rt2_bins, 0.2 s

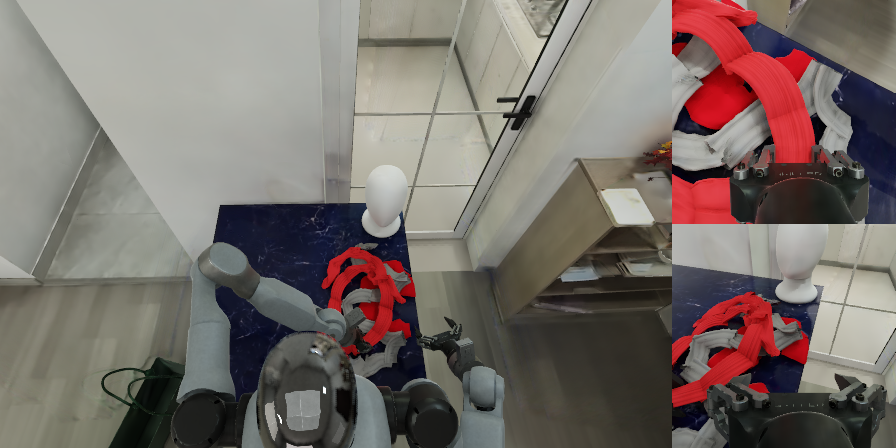R 297 -353 159, 78 19 -59, 25 -97 2, 102. L 273 -164 37, 7 -46 -88, -89 -44 16, 41. Camera -85 -33 1344, 55 -3 -84, -5 -100 0

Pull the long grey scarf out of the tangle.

0 128 128 128 128 128 128 0 133 128 153 128 128 128 255
